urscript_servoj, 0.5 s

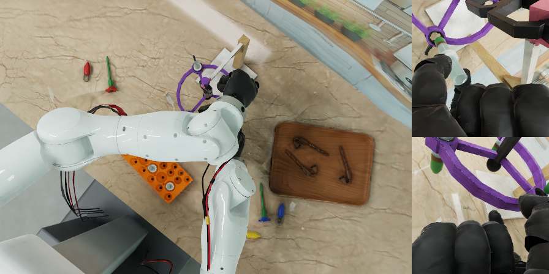R joints -72 -67 58 -87 82 40 -38, 530 -62 96, 70 71 -1, 1 0 100, 30, tips -30 -114 188, -11 -156 200, -24 -119 109, -11 -114 98, 0 -120 88. L joints 29 -97 -28 -58 82 27 -69, 586 -54 202, -3 13 -99, 97 26 0, 13, tips -35 141 198, -28 154 190, -32 128 106, -16 126 95, -5 130 83. Camera 352 -123 1292, 9 6 -99, 61 -79 0
servoj([-1.2496, -1.1654, 1.0152, -1.5139, 1.4365, 0.6940, -0.6616]) # right
rq_move(174) # right
set_thumb([-0.030, -0.114, 0.188]) # right
set_index([-0.011, -0.156, 0.200]) # right
set_middle([-0.024, -0.119, 0.109]) # right
set_ring([-0.011, -0.114, 0.098]) # right
set_little([0.000, -0.120, 0.088]) # right
servoj([0.5132, -1.6974, -0.4866, -1.0155, 1.4241, 0.4687, -1.2016]) # left
rq_move(217) # left
set_thumb([-0.035, 0.141, 0.198]) # left
set_index([-0.028, 0.154, 0.190]) # left
set_middle([-0.032, 0.128, 0.106]) # left
set_ring([-0.016, 0.126, 0.095]) # left
set_little([-0.005, 0.130, 0.083]) # left

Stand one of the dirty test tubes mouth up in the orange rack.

servoj([-1.3589, -1.0616, 1.0661, -1.6416, 1.4663, 0.6891, -0.6383]) # right
rq_move(168) # right
set_thumb([-0.030, -0.115, 0.187]) # right
servoj([0.5139, -1.6596, -0.4617, -1.1949, 1.4424, 0.4648, -1.3303]) # left
rq_move(255) # left
set_index([-0.028, 0.155, 0.191]) # left
